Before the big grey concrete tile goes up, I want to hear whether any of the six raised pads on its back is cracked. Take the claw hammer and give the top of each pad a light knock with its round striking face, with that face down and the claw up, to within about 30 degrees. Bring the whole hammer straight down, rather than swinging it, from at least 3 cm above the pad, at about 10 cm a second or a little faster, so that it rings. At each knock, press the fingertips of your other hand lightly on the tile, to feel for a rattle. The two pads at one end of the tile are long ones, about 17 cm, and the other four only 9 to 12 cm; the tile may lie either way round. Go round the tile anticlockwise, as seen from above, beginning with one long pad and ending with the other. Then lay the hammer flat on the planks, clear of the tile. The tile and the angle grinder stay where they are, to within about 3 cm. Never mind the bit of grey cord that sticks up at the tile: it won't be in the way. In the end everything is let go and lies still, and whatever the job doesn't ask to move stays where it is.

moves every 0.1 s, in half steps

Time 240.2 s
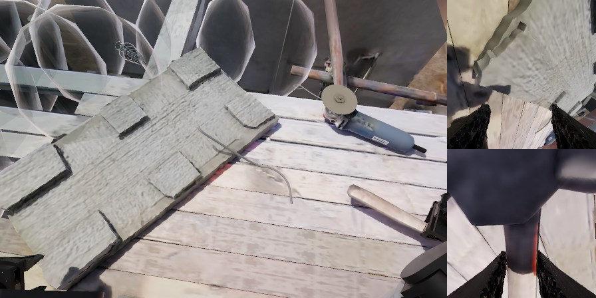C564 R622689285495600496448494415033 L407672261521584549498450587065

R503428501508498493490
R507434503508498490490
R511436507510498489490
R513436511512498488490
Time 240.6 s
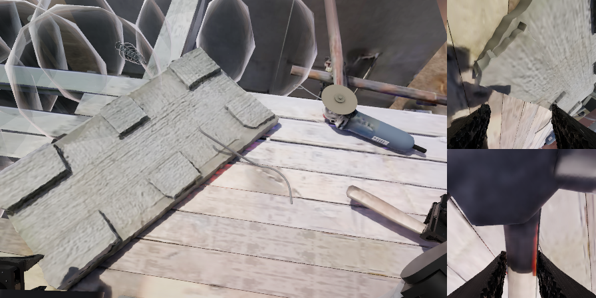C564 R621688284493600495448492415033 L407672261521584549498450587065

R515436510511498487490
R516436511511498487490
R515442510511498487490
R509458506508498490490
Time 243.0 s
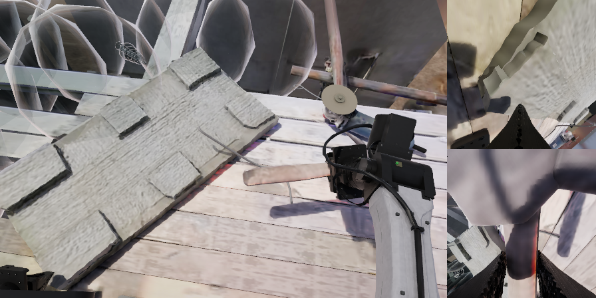C564 R558661315489588546510547413033 L406682262520585549498450587000

R332436597569452521490 L509524504
R326432592569452526490 L509520504
R321430587569450528490 L511516503
R316426579569450533490 L511514503
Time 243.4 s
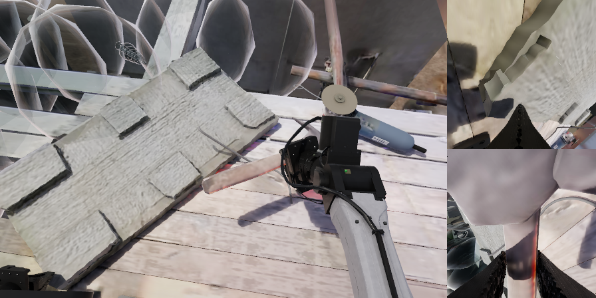C564 R533661322469578555527562426033 L405683262520585549498450587000

R312424572570450535490 L512514504
R308426561568448538490 L514514503
R304428551564448540490 L511510503
R303432538559448544490 L505504501
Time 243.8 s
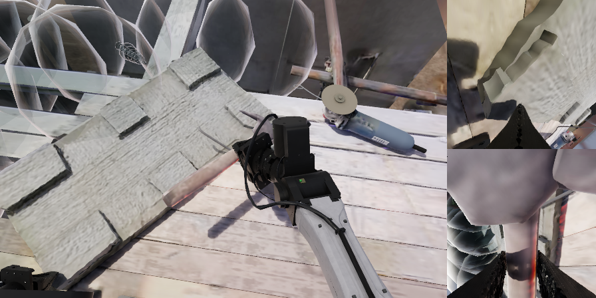C564 R506659324448564557536576447033 L407685262521585549498450587000

R301440523553446545490
R303440500549446545490
R303436484547446546490
R309432464543446548490
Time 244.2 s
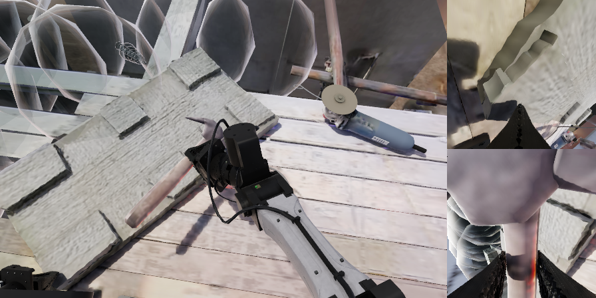C564 R479661321429554546539584462033 L407685262521585549498450587000

R313430450542444550490
R323432432537444550490
R329434419535444549490
R341434400530442550490
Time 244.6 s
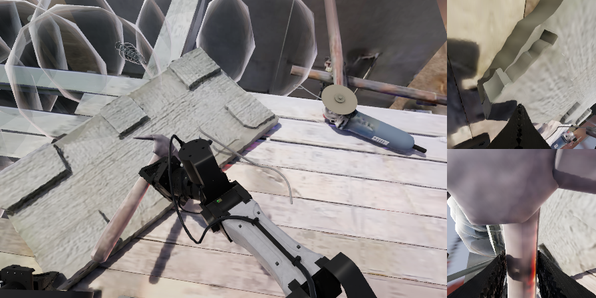C564 R454662308415544529539589476033 L407685262521585549498450587000

R348436389527442549490
R362436373525440548490
R372438362522440548490
R392438360518440545490
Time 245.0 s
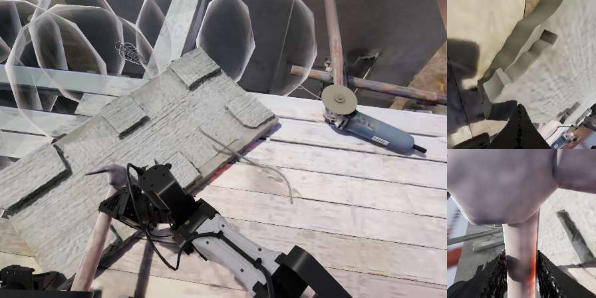C564 R435664288408538506537592487033 L407685262521585549498450587000

R409440361515442545490
R431440378514448543490
R446442395513454541490
R460442419512464539490
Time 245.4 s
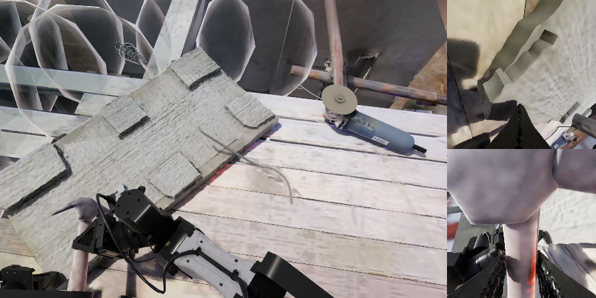C564 R426665271407533486534594494033 L407685262521585549498450587000

R470444439511470538490
R477446458512476535490
R482448471511482533490
R484450477511484533490
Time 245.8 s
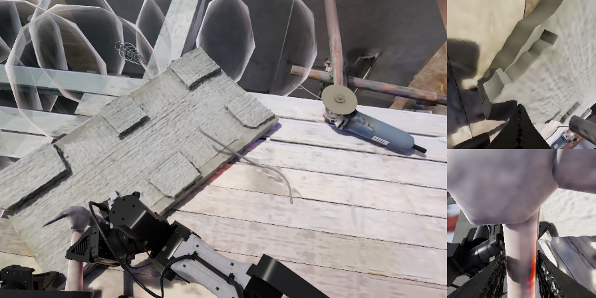C564 R425664267407532482533594495033 L407685262521585549498450587000

R482450478511484533490
R482450478511484533490
R484452477510484532490
R484452482511488530490
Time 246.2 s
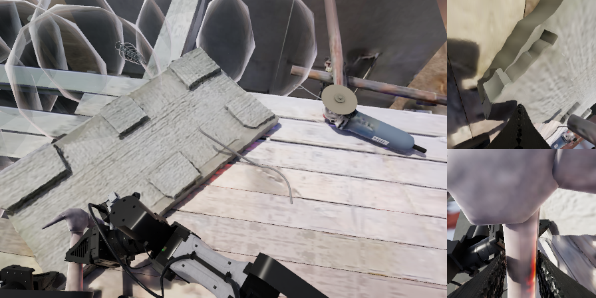C564 R425664266407530478532595495033 L407685262521585549498450587000

R486448488511490530490
R484444496513494529490
R486444504515498528490
R487450510515500524490
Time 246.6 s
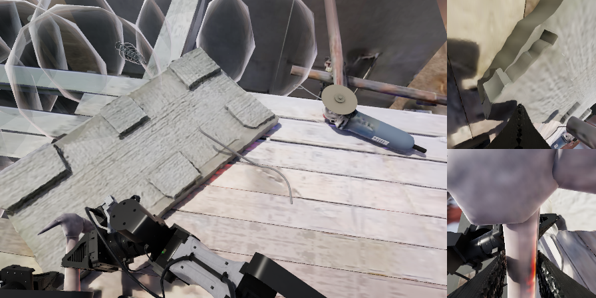C564 R424662263407525475527596496033 L407685262521585549498450587000

R489458509514502519490
R491468508512502516490
R494474509510502513490
R495480508508502509490
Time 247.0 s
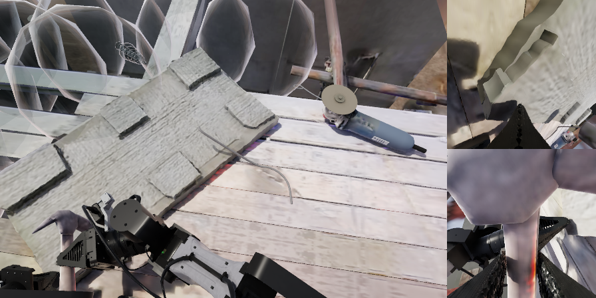C564 R423659264405520475521598500033 L407685262521585549498450587000

R497488507506502506490
R499494505
R500496504
R500498504
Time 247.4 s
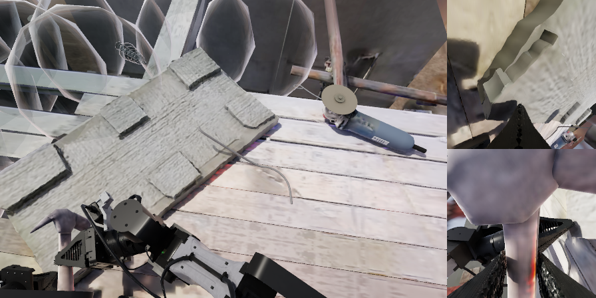C564 R423657264405519476519598501033 L407685262521585549498450587000

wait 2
L500504500
L500512500
L500514500
L496516500
L491512501
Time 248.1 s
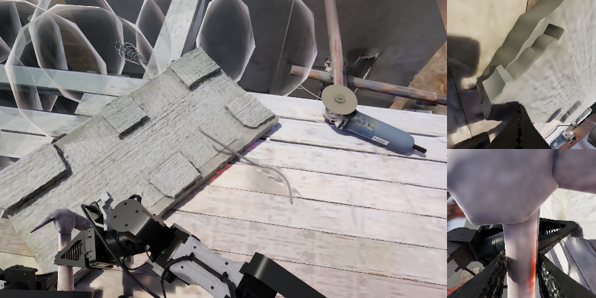C564 R423658264405519476519598501033 L408686262522584549498450587000

L489514502
L491516501
L491518501
L491516501
L491514501
L491512501
L491510501
L491508501
L491506501
L491504501
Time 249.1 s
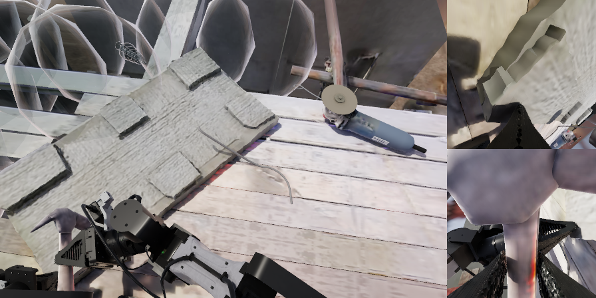C564 R423658264405519476519598502033 L408687262522584549498450587000

L491502501
L491500501
L491500501
R499522498 L491498501
R500546500 L491498501
R500570500 L491498501
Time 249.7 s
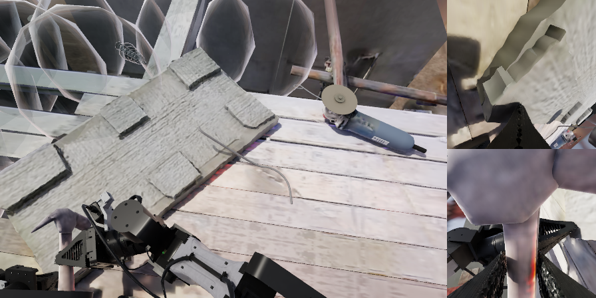C564 R423658264405519476519598502033 L408687262522584549498450587000

R498594501 L491498501
R503606501 L491498501
R507600500 L491498501
R503526501 L491498501
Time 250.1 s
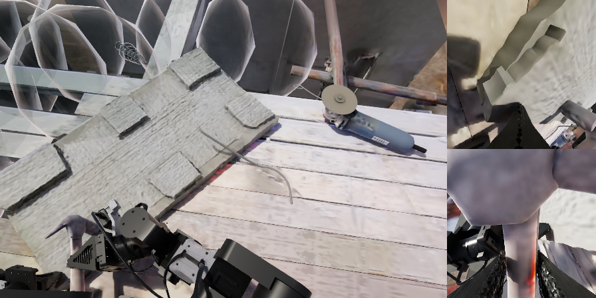C564 R423671264405519476519598503033 L408687262522584549498450587000

R499472498 L491498501
R502436508495506496490 L491498501
R507404519495512496490 L491498501
R517394555498526501490 L491500501
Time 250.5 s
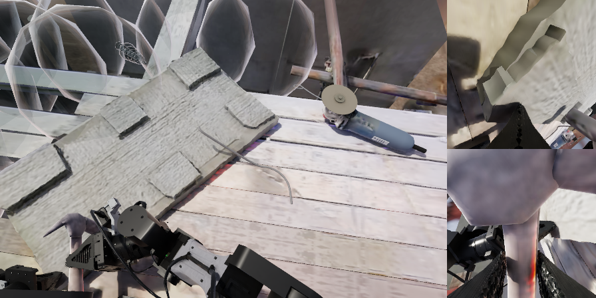C564 R424664264405521478521598502033 L408686262522584549498450587000

R525402588500540504490 L491500501
R553440629497554502490 L491504501
R573474655495562499490 L493506500
R596496657492564498490 L496508500
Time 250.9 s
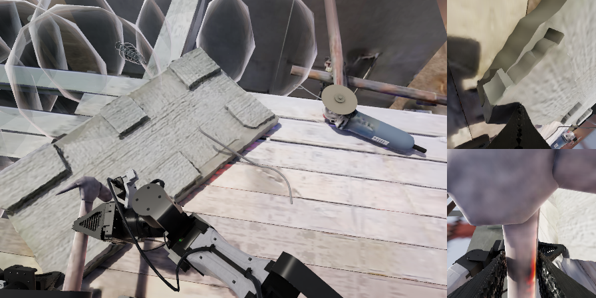C564 R430654280402518497518598501033 L408687262522584549498450587000

R612506645492560498490 L496508500
R612506615491552501490 L496510500
R606498590495544503490 L496510500
R582506558499532505490 L496512500
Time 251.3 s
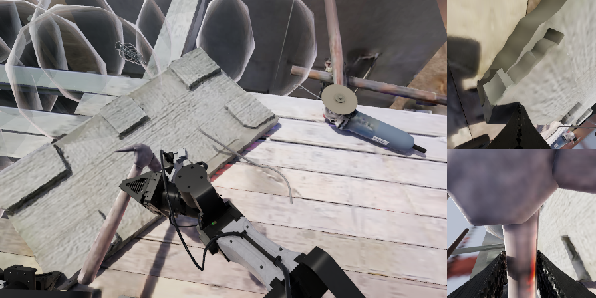C564 R450658303407523529521597491033 L408687262522584549498450587000

R561516535501524509490 L496512500
R531534516503514510490 L496512500
R512544509503506510490 L496514500
R501554509505504511490 L496514500
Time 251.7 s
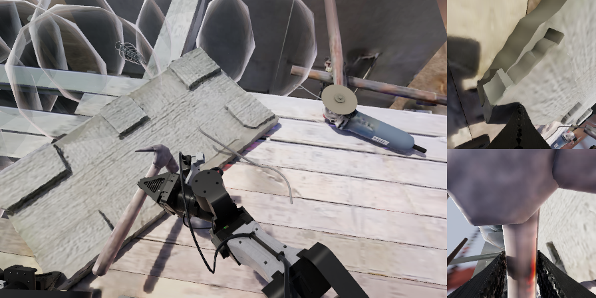C564 R456665305409523535521597490033 L408687262522584549498450587000

R501568509503504510490 L496514500
R506572506502502508490 L496512500
R508566505503502510490 L496512500
R504504507503504510490 L496512500
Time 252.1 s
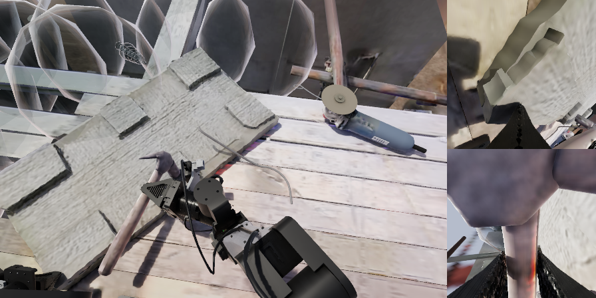C564 R455673306408520535519598493033 L408687262522584549498450587000

R505466504496504505490 L496512500
R517430516492508502490 L496512500
R525398529492512502490 L496510500
R546390568499522505490 L496510500
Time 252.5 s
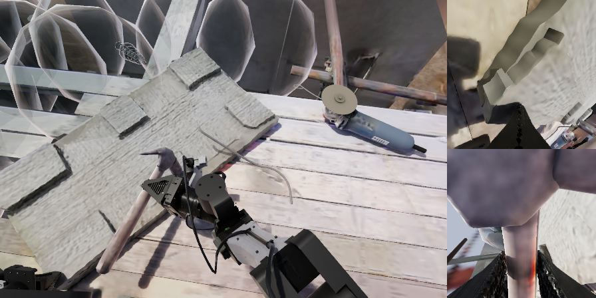C564 R457668306409522536520598491033 L408687262522584549498450587000

R561404601499532505490 L496510500
R585444628495540503490 L496510500
R597478640491544501490 L496510500
R604494645491548501490 L496508500
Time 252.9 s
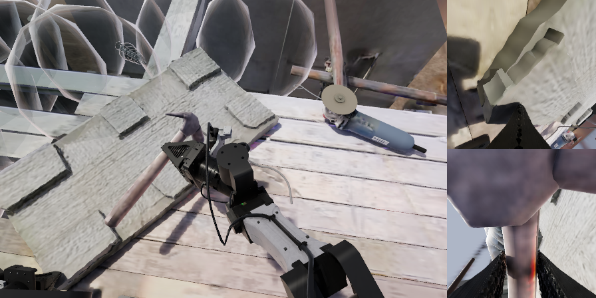C564 R472654326418519554516598490033 L408687262522584549498450587000

R603498650495548503490 L496508500
R602506653495548503490 L496508500
R607512653493548504490 L496508500
R601508640494544506490 L496508500
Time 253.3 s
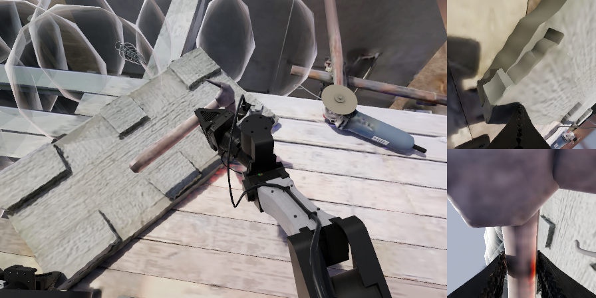C564 R487655346431521570514598485033 L408687262522584549498450587000

R593502626497540507490 L496506500
R568516597500532507490 L496506500
R546532572501524506490 L496506500
R525530545501514506490 L496506500
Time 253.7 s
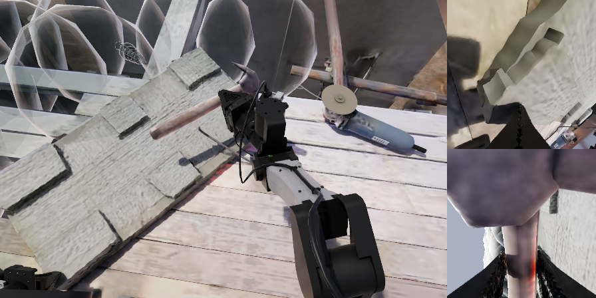C564 R500660361446524581512597480033 L408687262522584549498450587000

R511512530504508507490 L496506500
R506482525510506508490 L496506500
R505468523512506509490 L496506500
R505468523512506509490 L496506500
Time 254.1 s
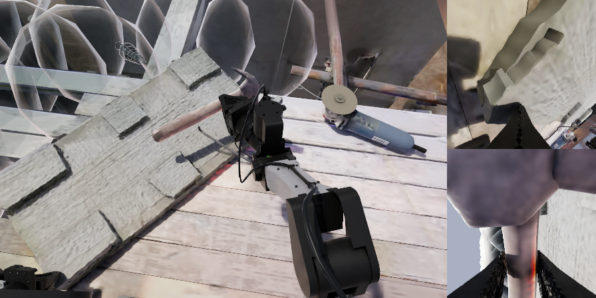C564 R500664362446526580512596477033 L408687262522584549498450587000

R505468523512504509490 L496506500
R504470521513504506490 L496506500
R505478516510504505490 L496506500
R505490509507502503490 L496506500
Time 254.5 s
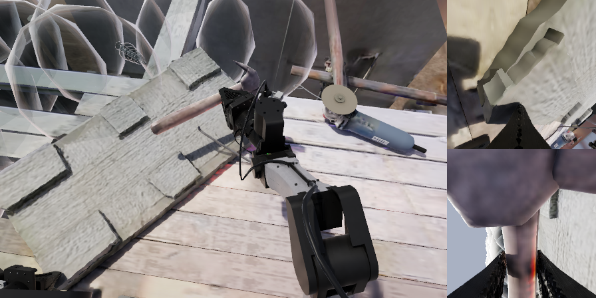C564 R501660364447521582509598481033 L408687262522584549498450587000

R502498503 L496506500
L496506500
L496506500
L496506500
L496506500
R499526498 L496506500
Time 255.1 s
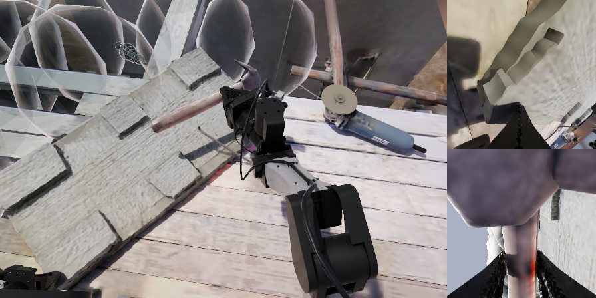C564 R501659365447519583508598482033 L408687262522584549498450587000

R500550500 L496506500
R499574498 L496506500
R500592493 L496508500
R503596486 L496508500
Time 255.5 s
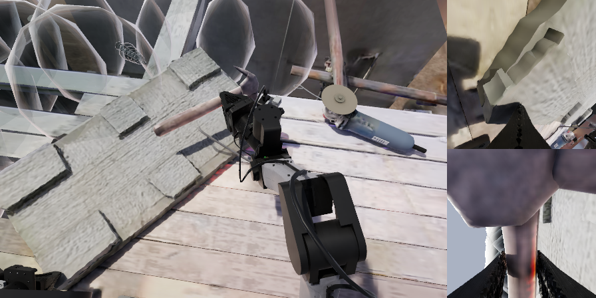C564 R501668366447518583508598483033 L408687262522584549498450587000

R506594480 L496508500
R503528482 L496508500
R502468487 L496508500
R491434494492500498490 L496508500
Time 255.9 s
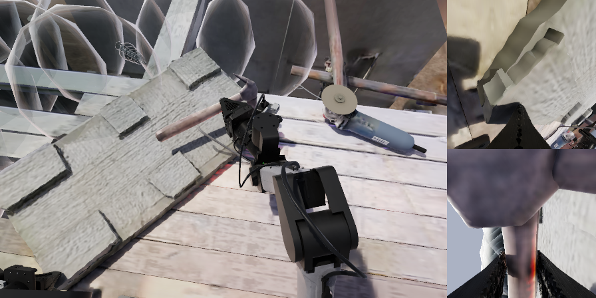C564 R501673366447518583508598484033 L408687262522584549498450587000

R480398503492498498490 L496508500
R453384526495492499490 L496508500
R430380547499488498490 L496508500
R397410558497484499490 L496508500
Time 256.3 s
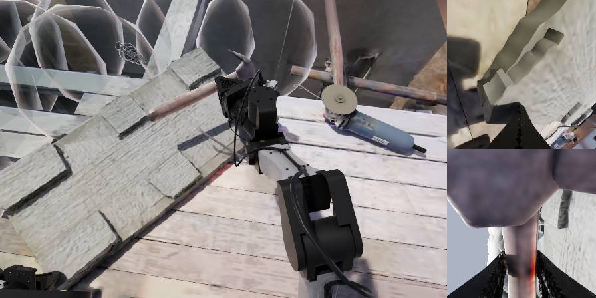C564 R496656375446515583508599487033 L408687262522584549498450587000

R376458561491480496490 L496508500
R371522562481480493490 L496508500
R378576560470480490490 L496508500
R393598551467482487490 L496508500
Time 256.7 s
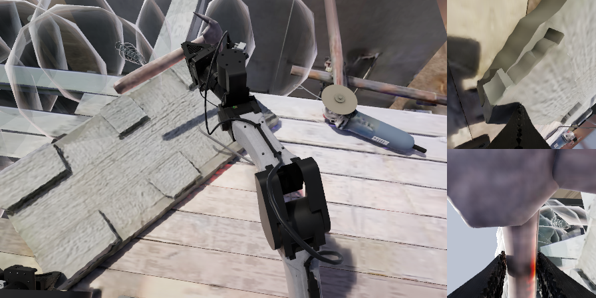C564 R476646388438510578507600493033 L408687262522584549498450587000

R403582545469484488490 L496508500
R419552528478486490490 L496508500
R428524516487486494490 L496508500
R444528501491488496490 L496508500
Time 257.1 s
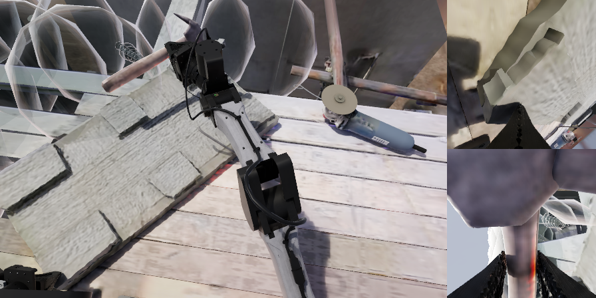C564 R464653396435516574509599487033 L408687262522584549498450587000

R457544495492490495490 L496508500
R472574489490492495490 L496508500
R479594489490492495490 L496508500
R483598487492494495490 L496508500
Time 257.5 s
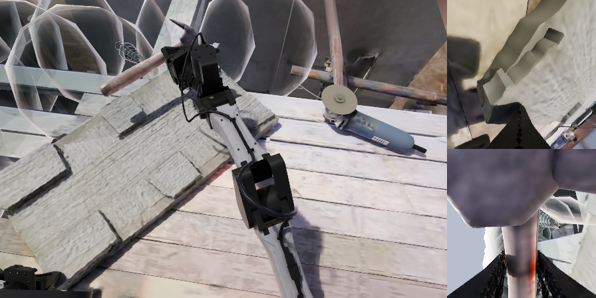C564 R462661397434518573510598485033 L408687262522584549498450587000

R484600486495494496490 L496508500
R487598482496494498490 L497508499
R489594481498494497490 L496508500
R485530483499494498490 L496508500
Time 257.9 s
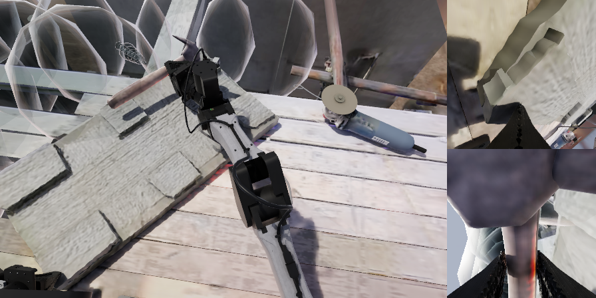C564 R462672397434518573511598485033 L408687262522584549498450587000

R484472489497494499490 L496508500
R472436477493492497490 L496508500
R459402467493490497490 L496508500
R426388440496486498490 L496508500
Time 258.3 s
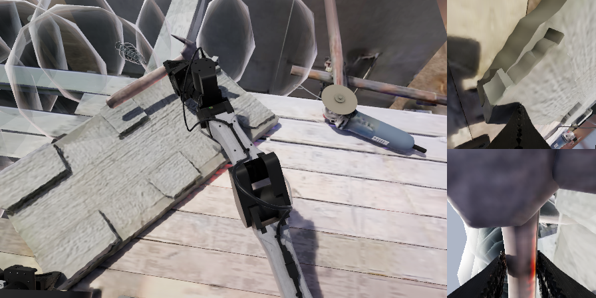C564 R460672396434521572512598483033 L408687262522584549498450587000

R398374412499482498490 L496508500
R366372380502478499490 L496508500
R351374359505476501490 L496508500
R353394346505476504490 L496508500
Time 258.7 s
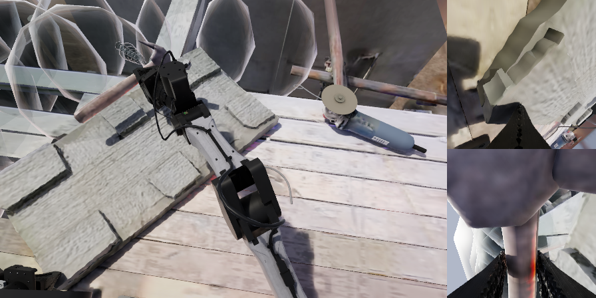C564 R443666384428524565515597482033 L408687262522584549498450587000

R364418349505478504490 L496508500
R388434367505484504490 L496508500
R413438387505488504490 L496508500
R443450418508494505490 L496508500
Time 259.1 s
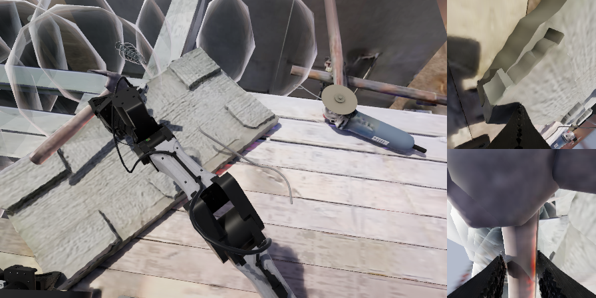C564 R418666360419526553519597482033 L408687262522584549498450587000

R471452445510498508490 L496508500
R496438474511504510490 L496508500
R508424490511504510490 L496508500
R509412495513504511490 L496508500
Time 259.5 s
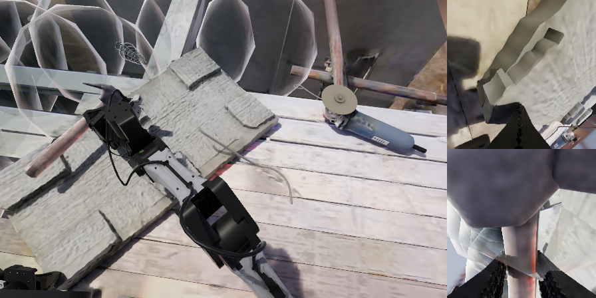C564 R414671354419527552520596482033 L408687262522584549498450587000

R505410492512502512490 L496508500
R505414490511500510490 L496508500
R505420490509500506490 L496508500
R504422488509500506490 L496508500
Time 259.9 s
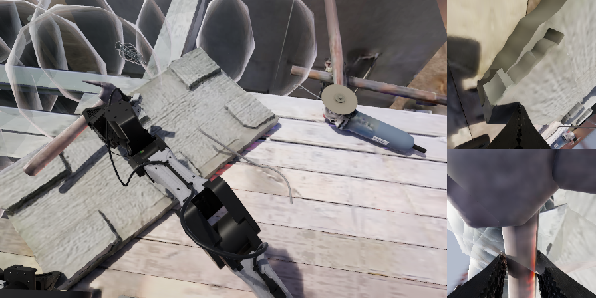C564 R414668354419524553518597484033 L408687262522584549498450587000

R502428492509500506490 L496506500
R500444493506500506490 L496506500
R501470497 L496506500
L496506500
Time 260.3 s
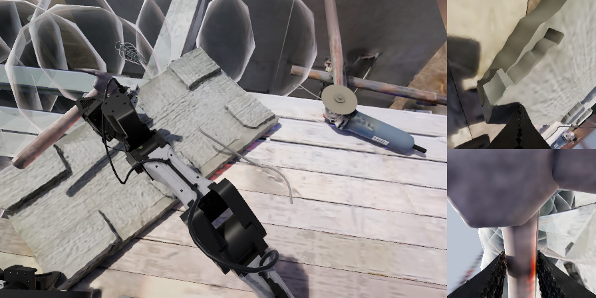C564 R415657354418518555514598488033 L408687262522584549498450587000

R500522500 L496506500
R500526500 L496506500
R500526500 L496506500
R500524500 L496506500
R498524501 L496508500
R498522501 L496508500
R498520501 L496508500
R499546503 L496508500
R498570501 L497508499
